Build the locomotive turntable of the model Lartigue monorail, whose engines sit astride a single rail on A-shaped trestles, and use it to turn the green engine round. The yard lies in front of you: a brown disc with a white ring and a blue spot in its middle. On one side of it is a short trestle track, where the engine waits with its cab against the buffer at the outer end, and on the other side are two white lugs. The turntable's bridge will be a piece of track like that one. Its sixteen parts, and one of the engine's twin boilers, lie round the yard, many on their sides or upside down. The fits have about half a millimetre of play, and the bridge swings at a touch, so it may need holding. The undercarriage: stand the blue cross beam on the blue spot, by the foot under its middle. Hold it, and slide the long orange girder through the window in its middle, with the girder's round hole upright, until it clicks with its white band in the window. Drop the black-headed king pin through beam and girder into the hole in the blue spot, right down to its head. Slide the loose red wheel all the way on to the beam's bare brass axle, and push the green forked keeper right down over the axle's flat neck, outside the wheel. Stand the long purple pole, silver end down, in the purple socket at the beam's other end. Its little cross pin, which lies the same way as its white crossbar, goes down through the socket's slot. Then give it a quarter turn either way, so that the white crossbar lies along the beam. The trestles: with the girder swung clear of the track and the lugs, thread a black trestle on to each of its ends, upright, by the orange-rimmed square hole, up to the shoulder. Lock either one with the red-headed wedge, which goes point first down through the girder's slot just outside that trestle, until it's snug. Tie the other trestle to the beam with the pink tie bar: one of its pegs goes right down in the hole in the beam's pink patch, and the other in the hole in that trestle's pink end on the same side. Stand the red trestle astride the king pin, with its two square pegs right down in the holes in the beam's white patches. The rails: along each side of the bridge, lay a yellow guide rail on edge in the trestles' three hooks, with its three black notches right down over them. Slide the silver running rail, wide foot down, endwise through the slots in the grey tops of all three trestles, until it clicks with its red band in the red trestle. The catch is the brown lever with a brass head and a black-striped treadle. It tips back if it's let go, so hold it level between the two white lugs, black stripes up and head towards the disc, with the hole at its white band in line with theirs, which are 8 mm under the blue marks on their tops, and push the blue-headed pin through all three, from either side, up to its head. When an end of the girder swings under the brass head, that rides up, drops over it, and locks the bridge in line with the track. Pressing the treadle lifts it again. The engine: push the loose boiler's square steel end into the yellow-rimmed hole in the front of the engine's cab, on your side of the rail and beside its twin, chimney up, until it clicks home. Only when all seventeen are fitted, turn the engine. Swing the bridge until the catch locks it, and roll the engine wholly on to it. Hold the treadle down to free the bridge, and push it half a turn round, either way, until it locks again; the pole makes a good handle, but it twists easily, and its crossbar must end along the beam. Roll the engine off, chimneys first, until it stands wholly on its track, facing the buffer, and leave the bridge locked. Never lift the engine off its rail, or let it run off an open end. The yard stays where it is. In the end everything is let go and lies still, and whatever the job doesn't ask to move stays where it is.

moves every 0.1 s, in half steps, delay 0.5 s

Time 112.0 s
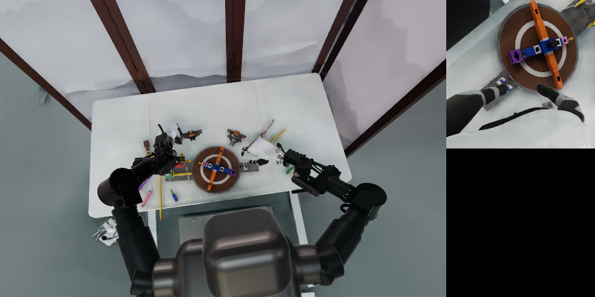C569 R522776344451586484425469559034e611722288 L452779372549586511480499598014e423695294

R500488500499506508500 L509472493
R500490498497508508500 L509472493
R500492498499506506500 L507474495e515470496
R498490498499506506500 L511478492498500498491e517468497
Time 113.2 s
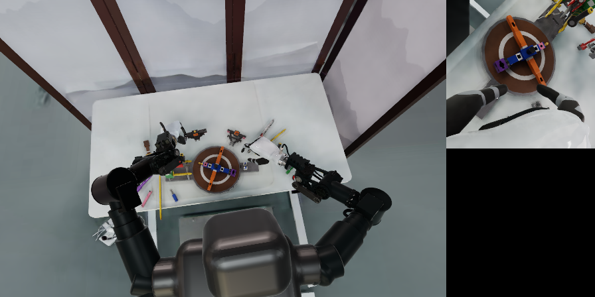C569 R521767344437577490439459568034e614723284 L459766366552585509479502598014e426681291

R496482499498508510500 L520502479493498491491
R496484497498510510500 L517502481493498491491
R498486498498510510500 L518502479494498489491
R498488498497506508500 L515502480493498491491e505488497
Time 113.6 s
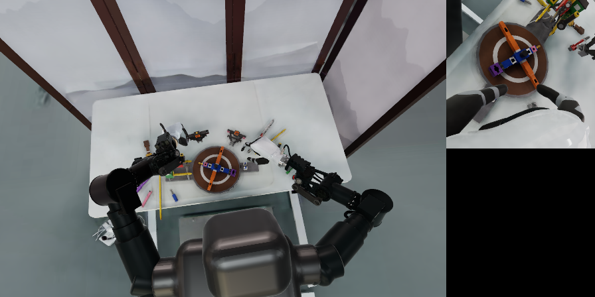C569 R521764344433574492444457571034e615723283 L462763363555583508478505597014e427677290

R496490497497506508500 L515502482493498491491e509488497
R496488499499508508500 L521500483496500489491
R494488497498510510500 L522504479494498489491
R490486496498508512500 L520506479494498489491
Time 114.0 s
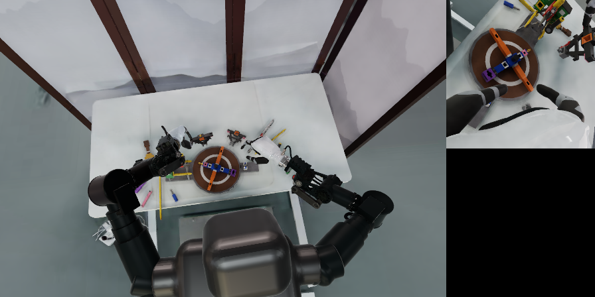C569 R520760345428569496451453574034e615724282 L466763359561579505477511597014e426676289

R490488496498508512500 L518508479494498489491
R492492497499506508500 L512506486493498491491
R488496496497506508500 L512506486493498491491
R488496500498508510500 L517506483494496489491
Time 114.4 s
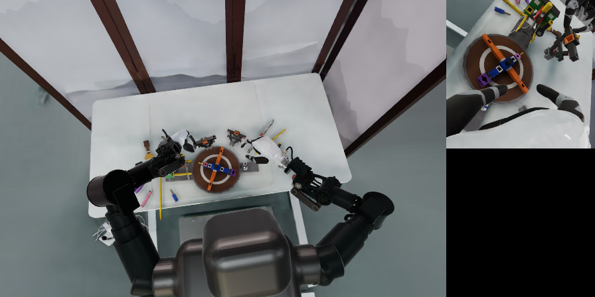C569 R519757345424565500458451577034e615724281 L470763355567574503476517596014e426675289

R484496497498508510500 L520508479494496487491e498500500
R484496497498508510500 L520508479494498487491e498502500
R484494497498508512500 L520506479494498489491
R488498496499504508500 L512504488495498493491
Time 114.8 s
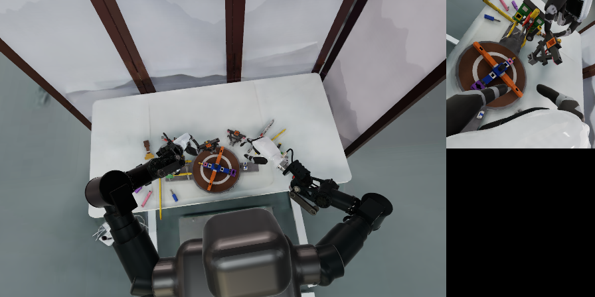C569 R518754345420560504466449579034e615726281 L473764351572569501476523594014e425676288

R487504496499502506500e489530492 L510506487495498493491
R484508499e483536491 L517506483494496489491
R480522497495504503500 L522508479492496487491
R480516499497504506500 L520508479492496487491
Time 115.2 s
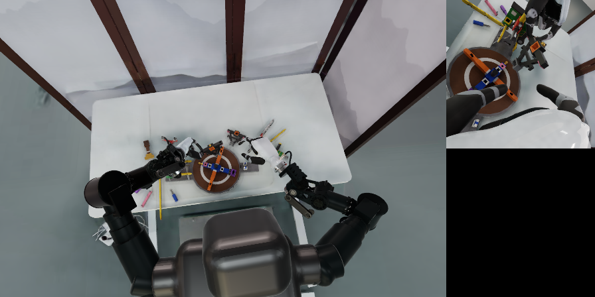C569 R516753345416554509475447581034e613730281 L477765347578563500476529593014e424677288

R480510499497502506500 L517506483492498487491
R490508498 L517506483492498487491
R496504497e494522487 L519506483492496485491
R500504498e494522485 L519508481492494485491
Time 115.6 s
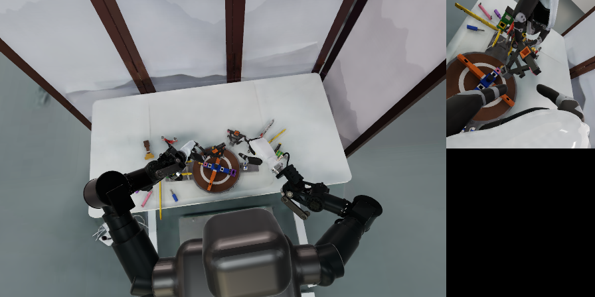C569 R513753346415551511479446582034e611734281 L481765344582557500476534591014e423678288

R499512494 L519510481492494487491
R498508498 L514508486493498491491
R498504500 L514506486494498489491
L519504485493494483491
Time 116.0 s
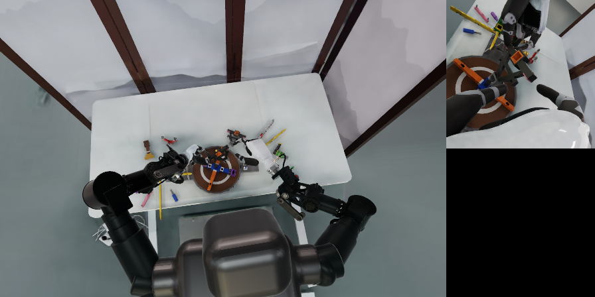C569 R511754346414549512481446582034e608737281 L485766341587548499478542588014e421680288

L521506481491494482491
Re496514489 L517508483492496485491
Re496516489 L519506483493494483491
R499508496 L521508481491492480491
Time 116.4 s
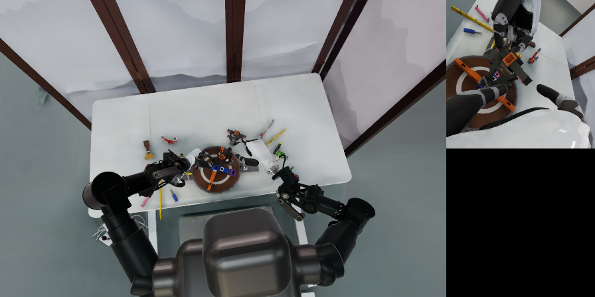C569 R510755345414549512481447583034e608740279 L489767338591540499480548586014e419683289

L521508481489492480491
L514504488494496487491
L516502488493496483491
L525502486490492474491
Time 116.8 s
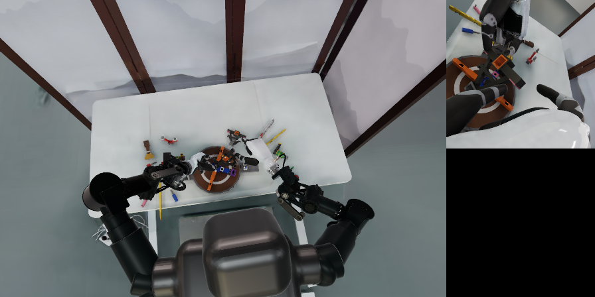C569 R510754346414549512481446582034e607741279 L493767334596529501483554582014e417687289

L520502489493494479491
L520500489492494476491
L526496488489490468491
L526496492490488464491
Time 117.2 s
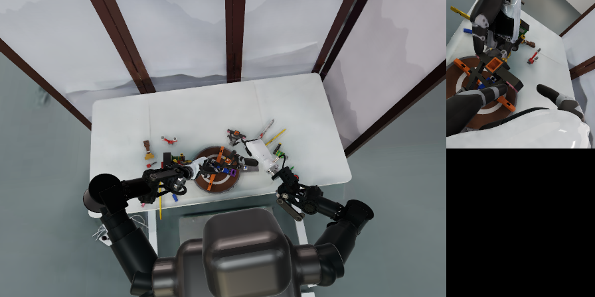C569 R510755345413549512481447583034e607741278 L497768332598517505485561578014e415691289

L521494495490488464491
R498502498 L514492500490488464491
R498504498 L509490508492486464491
R498504498e497510493 L500492514492484464491
